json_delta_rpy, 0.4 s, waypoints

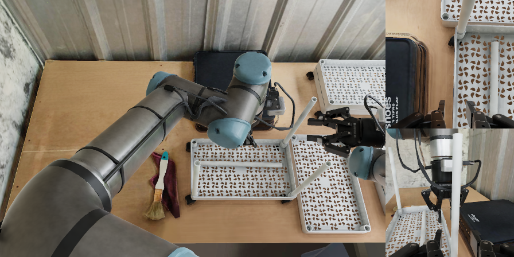R 485 -293 151, 24 92 -31, 97 -25 0, 44. L 506 -125 82, -1 -10 -99, -100 3 1, 33. Camera 120 52 878, 46 -3 -89, -3 -100 2

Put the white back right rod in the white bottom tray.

{"right": {"position": {"x": 10.8, "y": 38.3, "z": -13.2}, "rotation": {"roll": -0.1, "pitch": 0.0, "yaw": -0.1}}, "left": {"position": {"x": 0.6, "y": -1.7, "z": -31.4}}}
